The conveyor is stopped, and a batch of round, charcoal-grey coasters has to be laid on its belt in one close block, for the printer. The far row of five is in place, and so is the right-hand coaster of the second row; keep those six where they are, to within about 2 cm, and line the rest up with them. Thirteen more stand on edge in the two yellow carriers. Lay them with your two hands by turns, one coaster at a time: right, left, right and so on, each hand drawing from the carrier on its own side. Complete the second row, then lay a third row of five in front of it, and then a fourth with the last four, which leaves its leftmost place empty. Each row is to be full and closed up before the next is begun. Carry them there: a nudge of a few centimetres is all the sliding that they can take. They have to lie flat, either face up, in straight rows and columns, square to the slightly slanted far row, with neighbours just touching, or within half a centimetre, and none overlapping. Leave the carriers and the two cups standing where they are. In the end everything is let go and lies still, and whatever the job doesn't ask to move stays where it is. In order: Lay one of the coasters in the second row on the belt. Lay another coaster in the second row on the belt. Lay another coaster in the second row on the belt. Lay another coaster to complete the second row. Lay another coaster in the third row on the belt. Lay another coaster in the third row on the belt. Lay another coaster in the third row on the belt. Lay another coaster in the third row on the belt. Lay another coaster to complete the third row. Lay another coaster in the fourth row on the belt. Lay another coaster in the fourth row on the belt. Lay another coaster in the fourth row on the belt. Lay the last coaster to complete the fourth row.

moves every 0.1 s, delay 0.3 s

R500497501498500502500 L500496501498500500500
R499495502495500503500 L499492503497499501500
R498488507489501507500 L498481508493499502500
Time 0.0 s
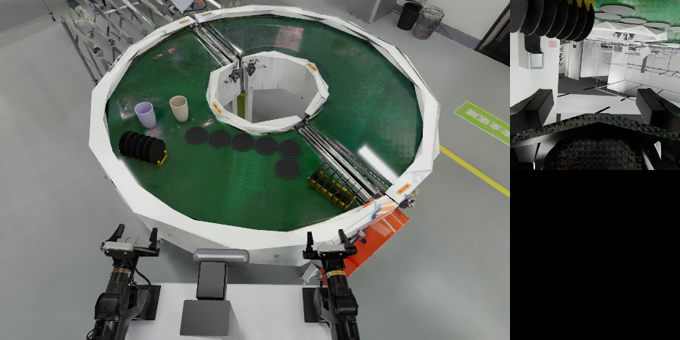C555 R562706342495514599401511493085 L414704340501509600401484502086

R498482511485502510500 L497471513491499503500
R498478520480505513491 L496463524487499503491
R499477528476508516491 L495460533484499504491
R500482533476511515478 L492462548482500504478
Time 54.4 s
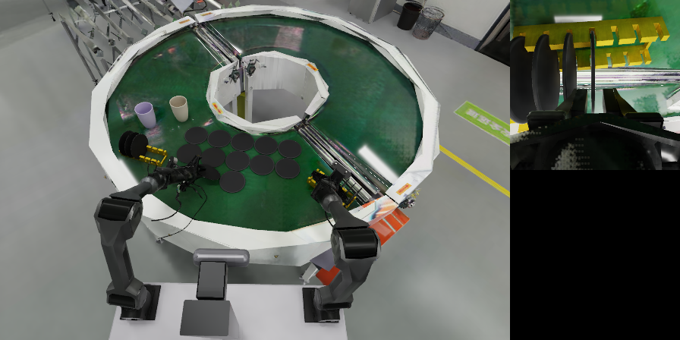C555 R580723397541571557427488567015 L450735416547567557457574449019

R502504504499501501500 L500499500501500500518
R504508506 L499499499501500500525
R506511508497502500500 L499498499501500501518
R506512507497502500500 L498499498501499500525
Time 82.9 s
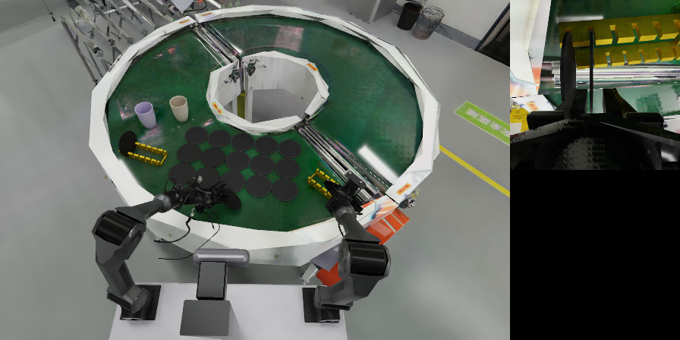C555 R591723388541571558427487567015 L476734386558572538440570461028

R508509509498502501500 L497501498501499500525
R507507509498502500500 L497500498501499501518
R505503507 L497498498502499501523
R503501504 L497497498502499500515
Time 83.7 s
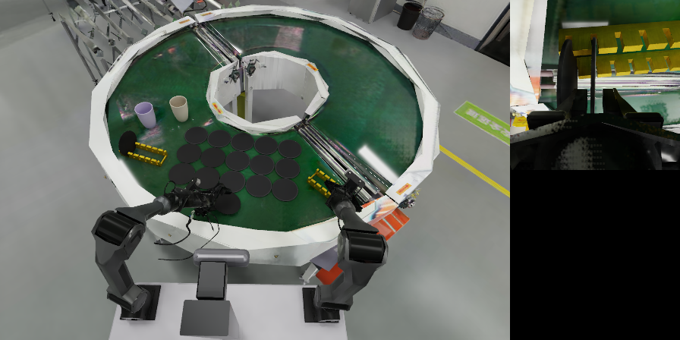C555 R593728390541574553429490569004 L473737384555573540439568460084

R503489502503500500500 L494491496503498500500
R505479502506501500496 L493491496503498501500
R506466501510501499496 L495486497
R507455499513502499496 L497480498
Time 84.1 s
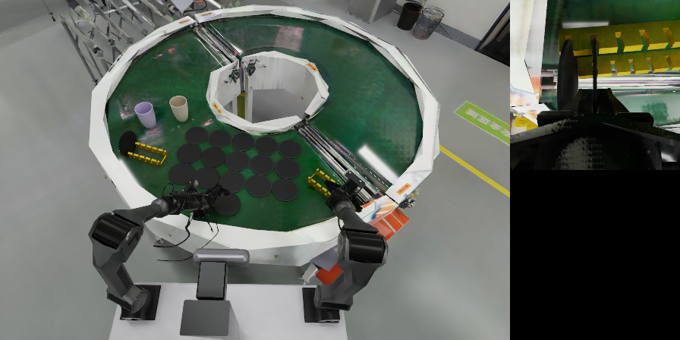C555 R593728390541574553429490570004 L471736383554573543439568460084

R504457498512502499496 L496470501502501500500
R502464497510501500496 L494462506503502500500
R491478497505500503496 L488459519506504501493
R483489496501498506496 L481461531508504503493
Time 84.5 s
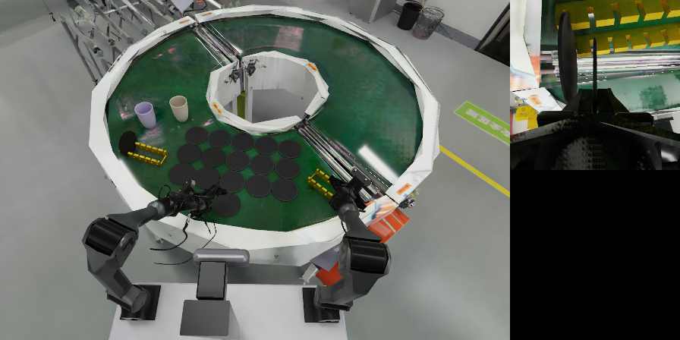C555 R595717390543567561430482569004 L470732382552573544439568460084

R467497496497496510496 L469470545512505506481
R456500495496493514496 L460476554514505508484
R440501495495489518496 L447484562516507510478
R429501496495485521496 L438487566518508512484
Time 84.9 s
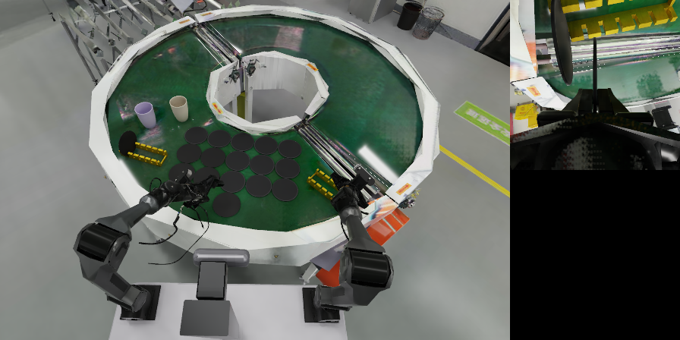C555 R592713388540568561432477570004 L465720389554570546436570468070

R418502496494481524496 L425487565520508514477
R410502497495478527496 L417487563522508516484
R405502497495476528496 L407487556522508518485
R403502498496476529496 L401487549522509519491
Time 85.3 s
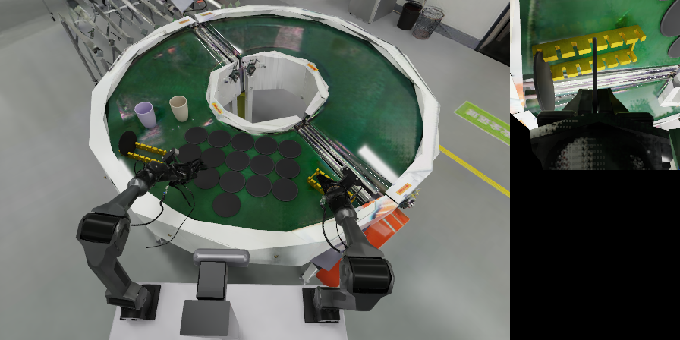C555 R571715385516580557430469564004 L446717410550568554426566485040

R407503499496478528496 L397488538521508519500
R413505500496481527496 L395488530520508520500
R424505501497485525496 L399488520519507520500
R432504502498488523496 L403487512517507519500
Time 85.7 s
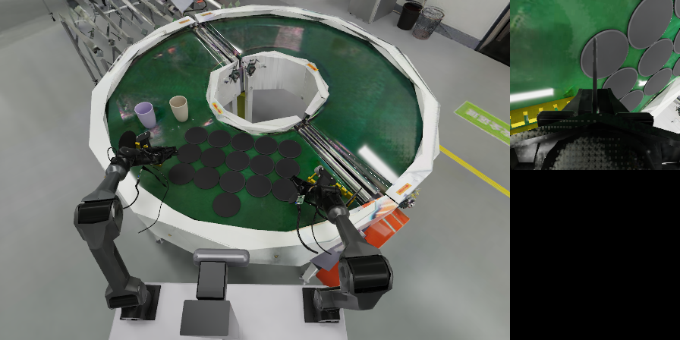C555 R541718382477585548426453548004 L414717426543565563414551506025

R444508502499492520496 L412486504516506518500
R453511502499495517496 L420486499514505517500
R466514502500498513496 L434486497513504515500
R476517502500501510496 L446486497511503513500
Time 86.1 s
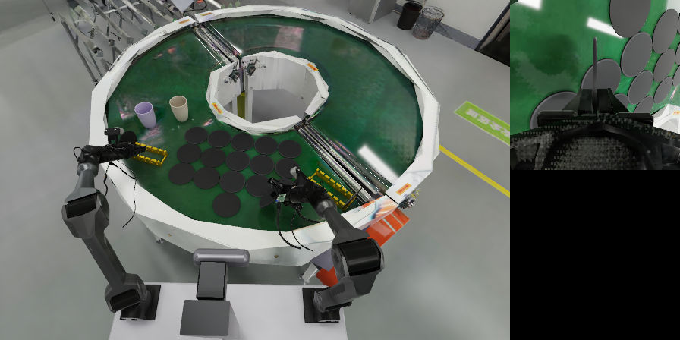C555 R519722381451579537431439539004 L381719431536562570407531520025

R484516501501502507496 L461486501509502510500
R489513501501503505496 L472487504508501508500
R492507501500503504496 L484486507507501505500
R494502500500502504496 L492485509506500503500
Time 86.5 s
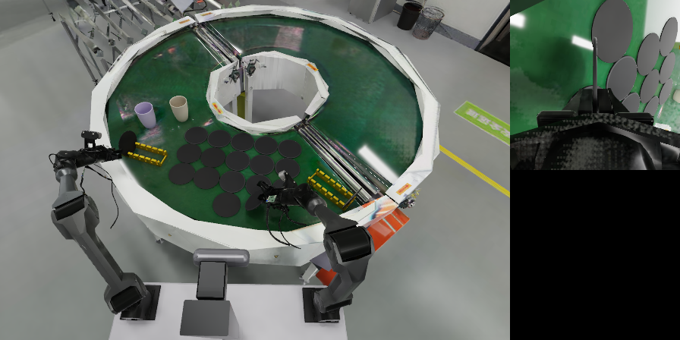C555 R511729381442574534435433536004 L361723429530561573405515526025

R495499499499502504496 L496482509506499501500
R495497499499502504496 L498480508505499501500
R495497499499502504496 L499478506505499501500
R495496499499502504496 L499476506506499501500
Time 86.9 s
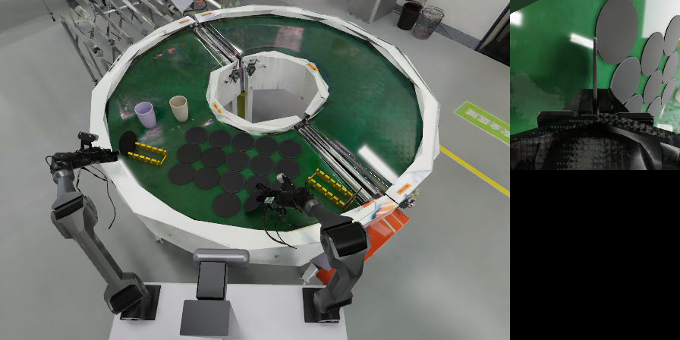C555 R510731381443574536435433536004 L358726430529561573405512528025

R495496499499502504496 L500475505505499501500
R496497499499502503496 L500475505505499501500
R497497498 L500474505505499501500
R499498499 L500474505506499500500
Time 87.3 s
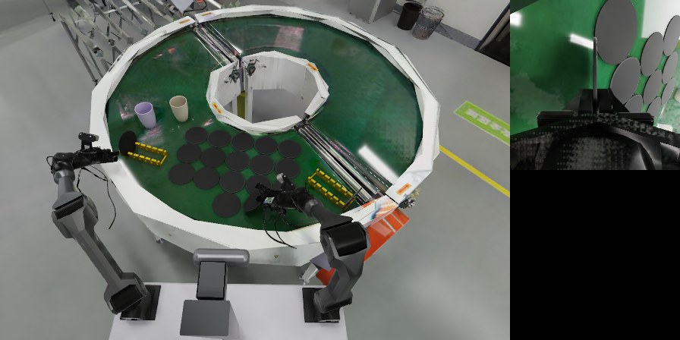C555 R510731381442573536437432537004 L358727431529562573405512528025

R500498499 L500478504505499500500
R500498500 L501482502504499500500
R500498500 L500486501
R500498500 L500492501
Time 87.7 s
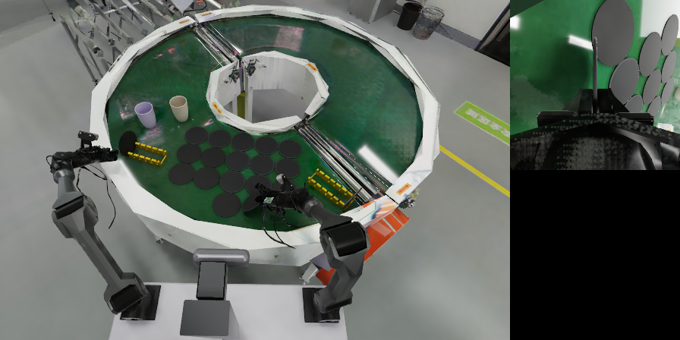C555 R509731381442573536438432538004 L357724431529560574405510528025

hold
hold
hold
hold
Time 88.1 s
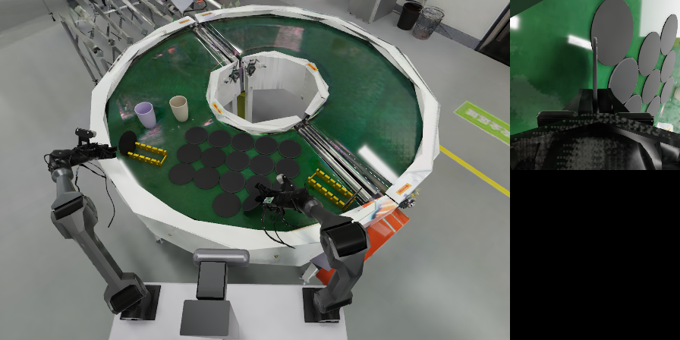C555 R509731381442573536438431538004 L358721432528558576405509528025

hold
R496503498 L502503503499499499500
R491507496 L504504506
R492507497 L505507509498498499500
R495508498 L505510512
R498507500 L503514513
R499507500 L501516513
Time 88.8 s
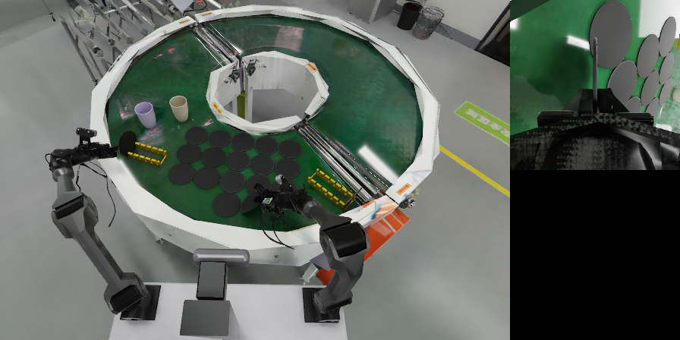C555 R507731380441572536438431537004 L359720433529558576405511528025

R500506500 L499515511
R500505500 L498512508
R500508500 L497508505
R500510500 L496506503
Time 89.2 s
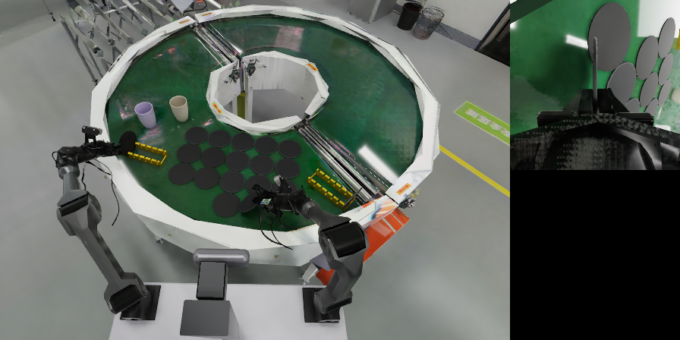C555 R507731380441572537439431537004 L362723437529558576405512528025

R500509499 L495504502
R500506499 L495504501
R500504499500500500515 L495505501
R500503499500499500515 L495505501
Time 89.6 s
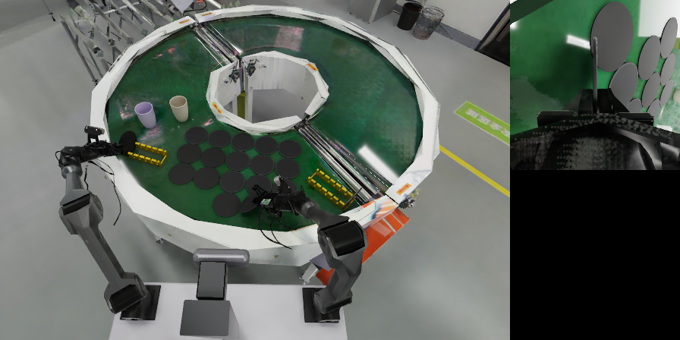C555 R507733380441572536438431538004 L362724438529558576405512528025

R500503499500499500510 L496504501
R500503499 L497502500
R500503499 L498500500
R500502499
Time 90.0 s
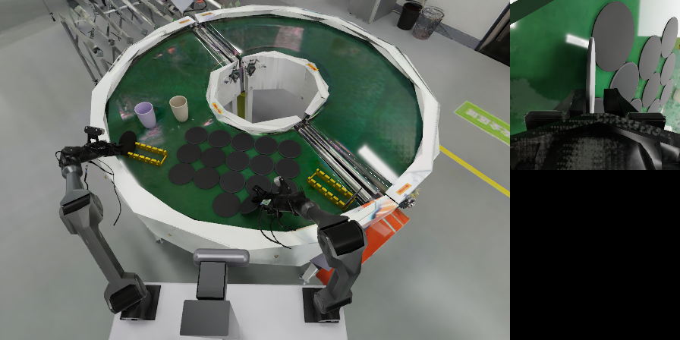C555 R507733380441572537438431537018 L361725438528559576404511527025

R500501499499500500518 L500502502
R500501499500500500518 L501504505
R501501499500501500525 L503506508501501500500
R502501499500501500517 L505508511
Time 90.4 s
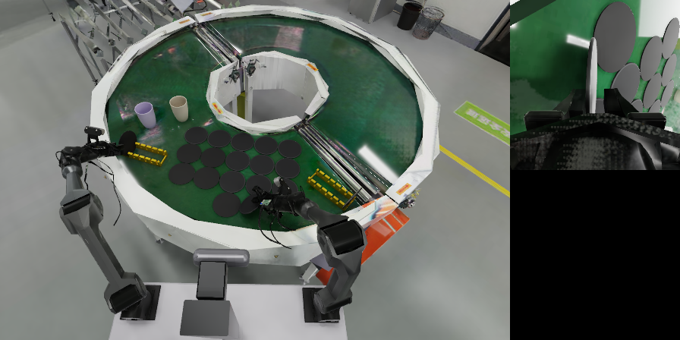C555 R507734380441572537438431537027 L361725439528559576404511527025

R503500499501501499525 L506508511501502501500
R504500499502501499518 L506507510
R505500499502502499523 L504503506
R505498499503502499515 L501500503
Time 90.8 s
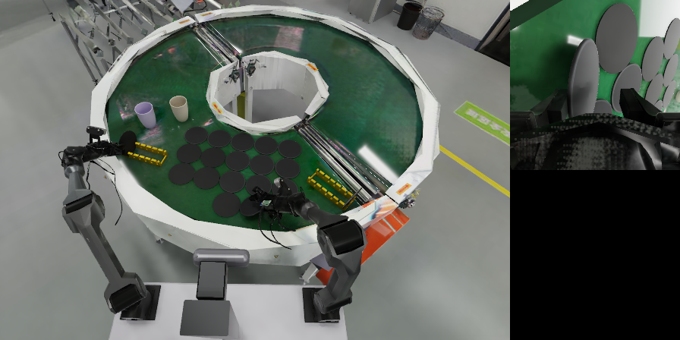C555 R507735379442573536438431538060 L362728442528559576404510527025

R506497498503502499507 L500498501501501500475
R506496498504502499500 L500498500501501500475
R506495498504502499500 L501498499501501500490
R506494498504502499500 L501499499
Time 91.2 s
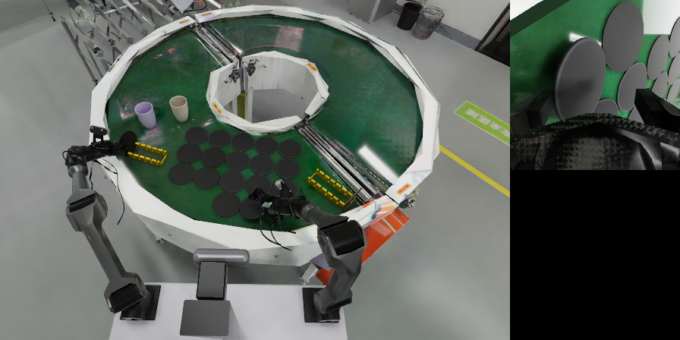C555 R509736378443573538438432539083 L362730443528559576405510528011

R507493497504502499500 L501489499502501501500
R508493496503502499500 L502480500503501501500
R507487496503502499500 L502466499505500503497
R506481498 L502452499507500504497
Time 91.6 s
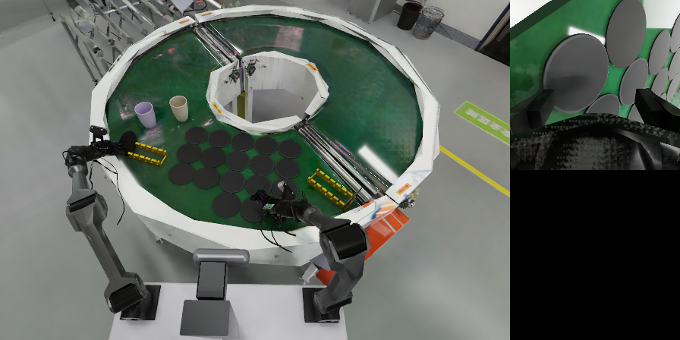C555 R511736377445573542438431538083 L362730443528559576405509528004

R510472498501501498500 L506451499507500503497
R515466496501500497500 L511458499505500501497
R528465497501502493493 L528473497500499494497
R538468497502504488493 L543485494494498487497
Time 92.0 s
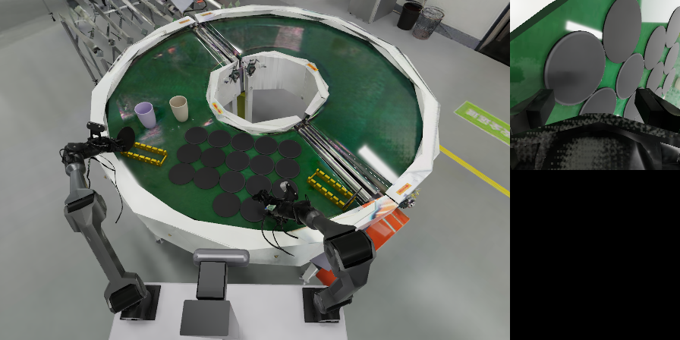C555 R513731376447572544439431538083 L362719443526555579404504529004

R554478500503508482481 L562493489489496480497
R566486503505512478484 L574494485485494476497
R578490506506516475478 L584496474481492473497
R587491509508519473484 L590498466479490471497
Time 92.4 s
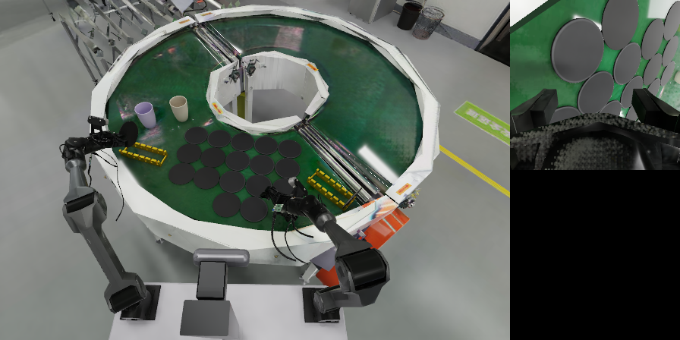C555 R523720373455577545433437539069 L374714441531557576405516527004

R591493509508520471477 L590503454476489472497
R593494509508520470484 L588508446474488473497
R588493510508519471485 L580513438472488475497
R582492511508517472492 L572517434472488478497
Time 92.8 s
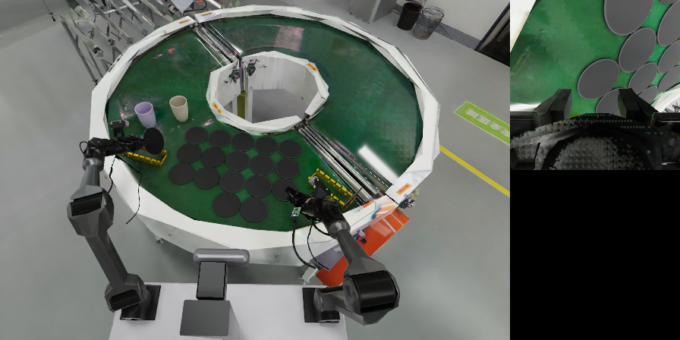C555 R549718373486584552425456550038 L404712431543562566413549511004

R570493512507513475500 L560521434473488482497
R561494512506510477500 L551524436474489485497
R548499514505505481500 L540529444478491488497
R539503516504502484500 L533534450480493491497
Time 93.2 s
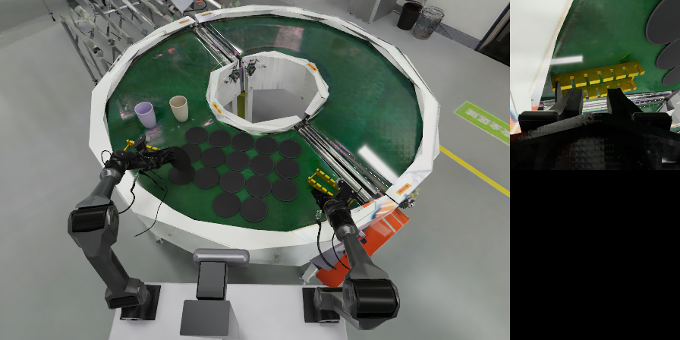C555 R577717373524581554429477566024 L430714409552567553429568482004

R527505518504499489500 L524538463484495494497
R518506520503497493500 L518539472487496496497
R510506518503495495500 L512536483492498498497
R505505517502494496500 L508533489494500499497
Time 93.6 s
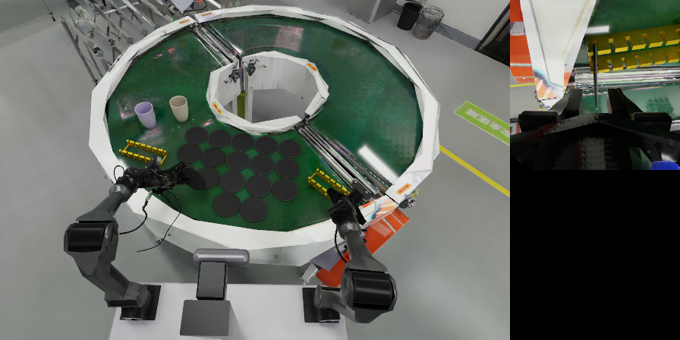C555 R592718374542574552433487573024 L442720393555570545440571463004

R501502514502495497500 L506527493496502500497
R500501512502495498500 L505525493495503501497
R499499511502495498500 L504524493494503501497
R499499511502495498500 L503522492494503501497
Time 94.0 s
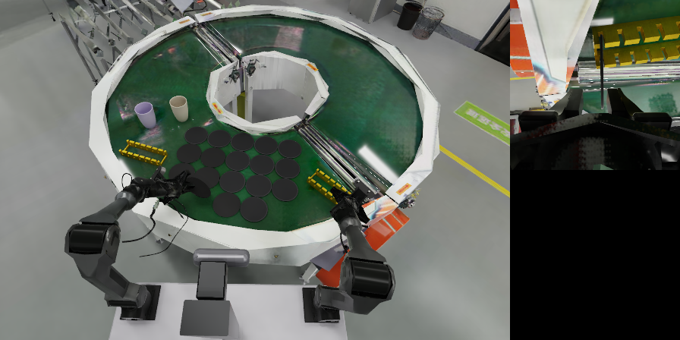C555 R595721377544573552432489573024 L445725391554570547444572459004

R498499510502495498500 L503521491494503500497
R498498510502495498500 L503521491494504500497
R498498510502494497500 L503520491494504501497
R498498510501494497500 L503516492495503500497
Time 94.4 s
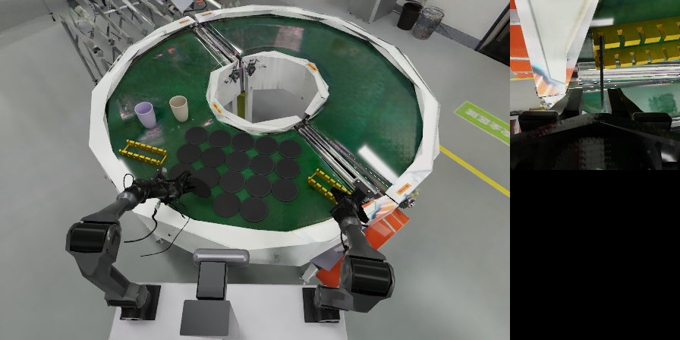C555 R595721377544573553433488573024 L445726391554570547444571459004

R499498508501496498500 L503509494496503500497
R500499505 L502505495498503500497
R500498503 L502502497
R500497502
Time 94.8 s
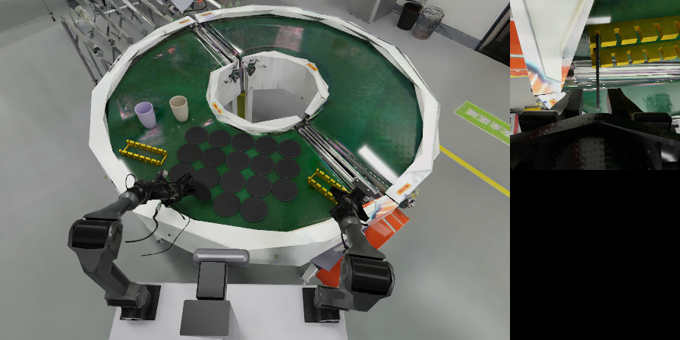C555 R594721378543572555430488571024 L445730390554572544443570456004

R500498501
hold
hold
hold
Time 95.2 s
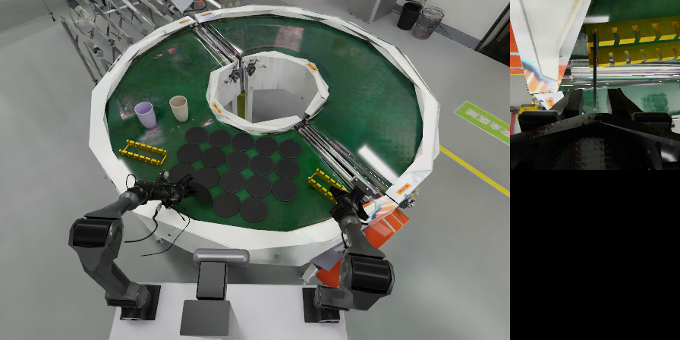C555 R594721379543571556429489570024 L446731389555572542442569457004

R502501501502499500500 L503503501
R503502502503499499500 L506506502
R503504503503498499500 L505507502
R503508502502498499500 L503505503
R503509502 L500502503
R504510501 L499501503
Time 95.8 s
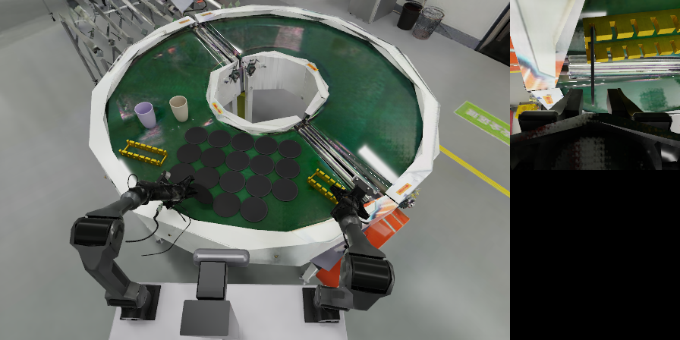C555 R595720381543568559428486568024 L448733389556572540441569458004

R504509500 L498501502
R504507498 L498500502
R503505496 L498503502
R503504496 L499505502
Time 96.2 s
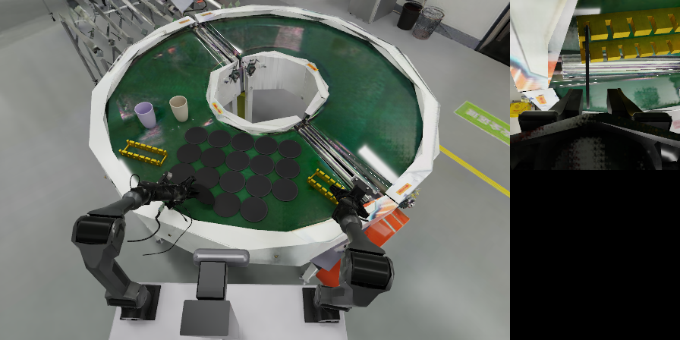C555 R595722383541568561426485566024 L448733389556572540441569458004

R503504495 L499504501
R503504495 L500503501
R502503496 L499502500500499500516
R502502497 L499502500499499500516
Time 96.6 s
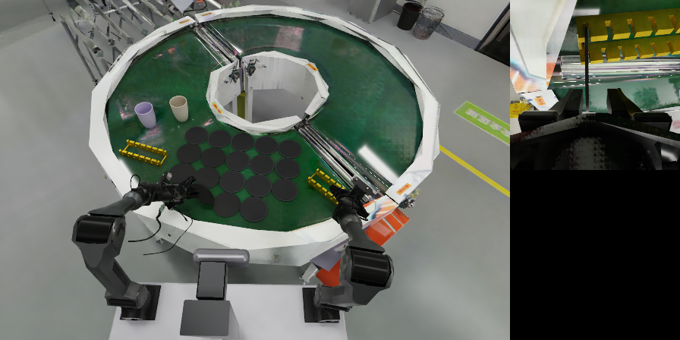C555 R596723383541568561426485566024 L448734389556572542442569457004

R502501498 L499502500499499500511
R502500498
R501500499
hold
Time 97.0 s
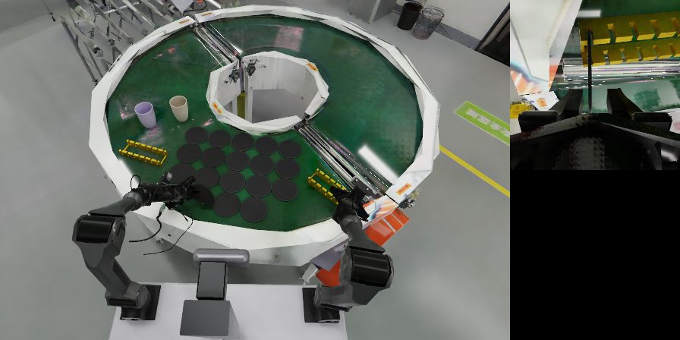C555 R596723382541568560427485566024 L448734389555572542442569457019

hold
R502502501499501500500 L500500500500500500518
R503504503 L500501499500500500518
R505507506498501501500 L499501499501499501525
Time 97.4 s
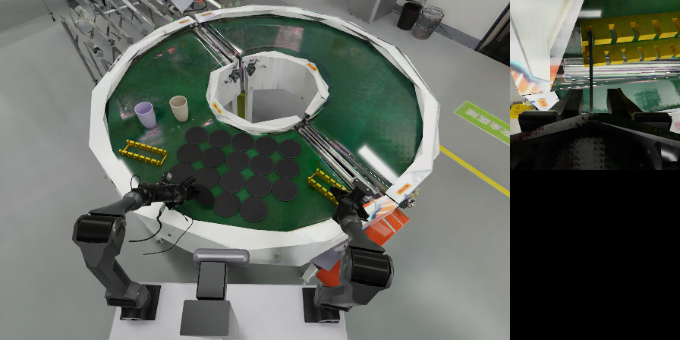C555 R596724382542568560427486567024 L448734389555572542443569456023

R507508509498502501500 L498501498501499501518
R506507510 L497500498502499501525
R505506510499501501500 L497498499503499501518
R504501507 L497497499504499501523
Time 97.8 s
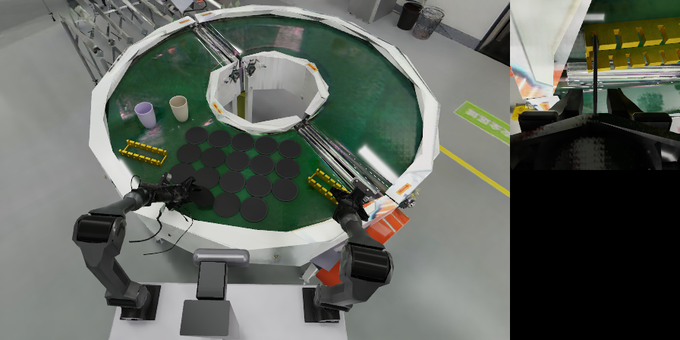C555 R597727383542570557428488568024 L447735389554573542443569455052

R502497506 L496496499504498501515
R500496505501500500475 L495495498504498502507
R499496504501500500475 L494495497505498502500
R499496504501500500490 L494494497505498502500
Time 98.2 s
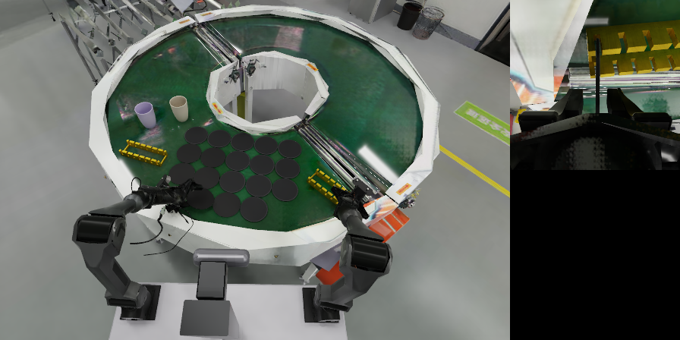C555 R599729384543572555429489569024 L446737388553573544443568455083

R500496502 L494493497505498502500
R502487502504501500500 L493492497505497502500
R503479502507501499500 L492492496505497503500
R505465501511502498496 L495486497504498502500
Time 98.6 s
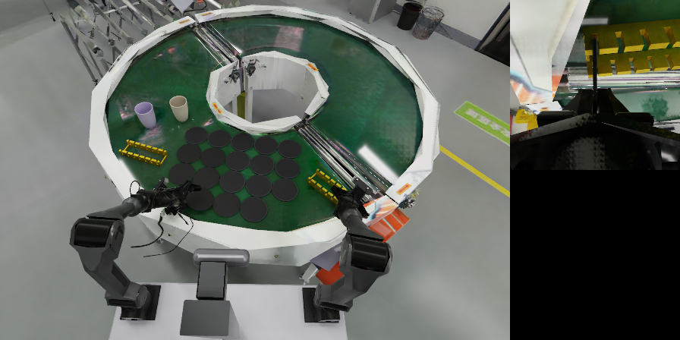C555 R599729385542572555429489569004 L444736386550573547443568455084

R507453500514502497496 L498480499503499501500
R506456498513502497496 L491464496507503506500
R505463496510502498496 L482451492511507511500
R502478494505503500496 L459438482521511526500
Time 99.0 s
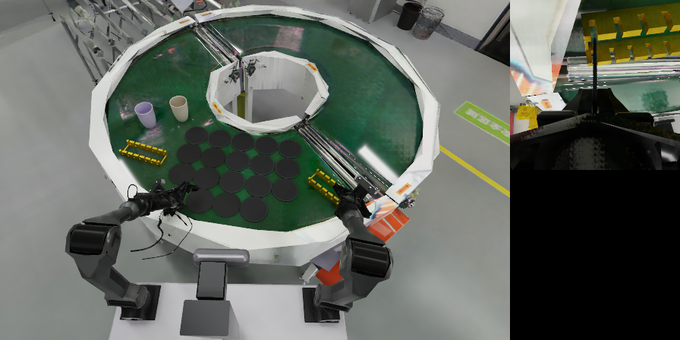C555 R600721385544567560430484569004 L442733385546572552443569455084

R499488492500503502496 L439432473528514539500
R494496488496503505496 L426440464530513550500
R488498486494502507496 L422453458529510556500
R476500484493498511496 L432468463523506551500
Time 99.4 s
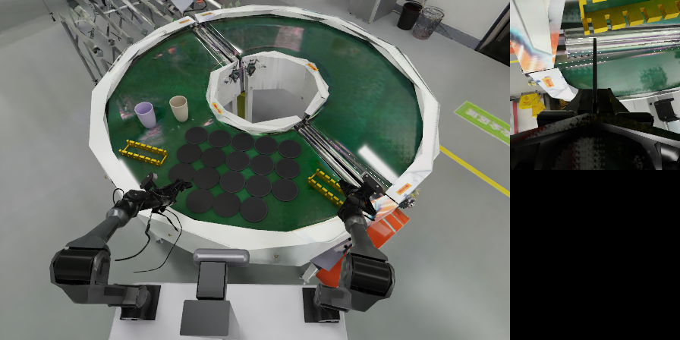C555 R601713383547562562433479571004 L433714379537570561425561476084

R466500485493495515496 L442475471519504546500
R452500488494490519496 L460484485512501531500
R442500492495486522496 L474489496508499519500
R431500498497480525496 L483492504505498510500
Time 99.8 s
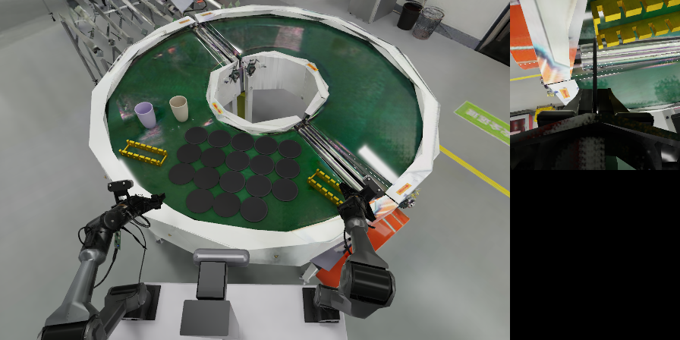C555 R597714375543574552439481577004 L414701363509565576401516498084

R425501502498477527496 L487494508505498507500
R422502508500475529496 L489494510505498505500
R422502512501475530496 L489494510505498505500
R428503517502478529496 L488493511505497504500
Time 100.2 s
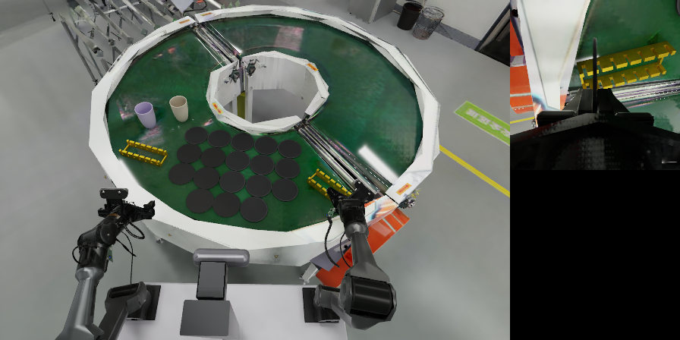C555 R577717369511588547433471569004 L410700360503563578400504500084

R434505519501481528496 L489493511505497504500
R445507520502486525496 L490493510505497503500
R452508519502490523496 L492494509504498502500
R462513517503494518496 L494496506502498502500
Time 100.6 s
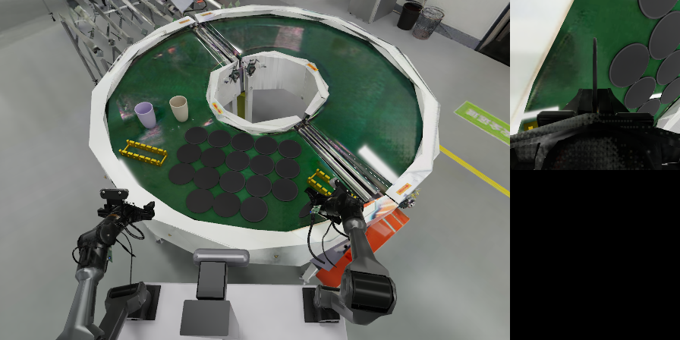C555 R553719370470587540429452551004 L409700360502562578400502500084

R469516515503497515496 L497497504
R479519512503500510496 L499497502
R486520509502503507496 L500497502
R491516507501504505496 L501498501
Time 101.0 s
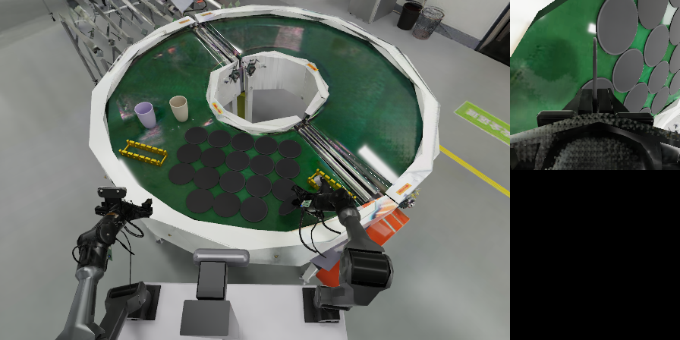C555 R540723374449579535434438542004 L407699361498560580400499498084

R493512505501504504496 L501498501
R495507504500504503496
R497504503500504503496
R497502502500504503496
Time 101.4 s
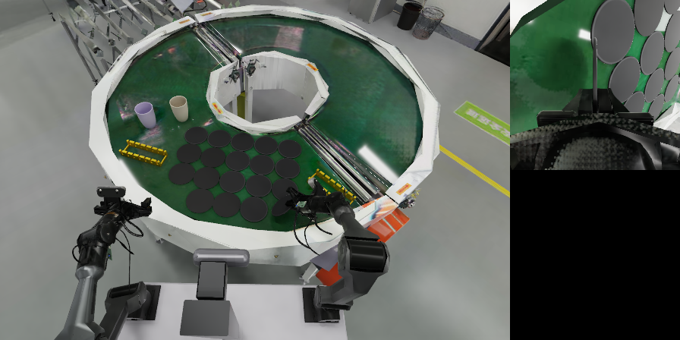C555 R537729376446576536436435541004 L407698362498560580400499497084

R497501502500504503496
R498501502500504503496
R498500502500503503496
R498500501500502502496
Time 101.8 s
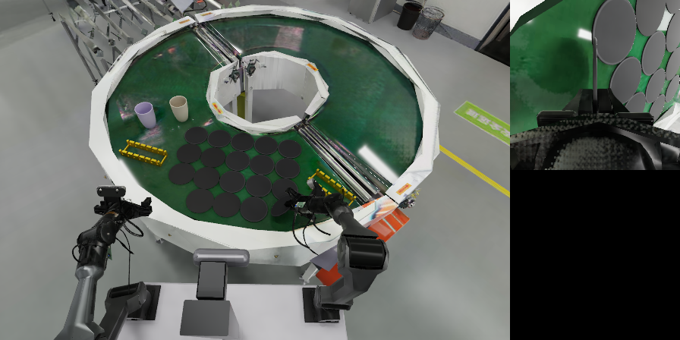C555 R537730376446576537436435541004 L407698362498560580400499498084

hold
hold
hold
hold
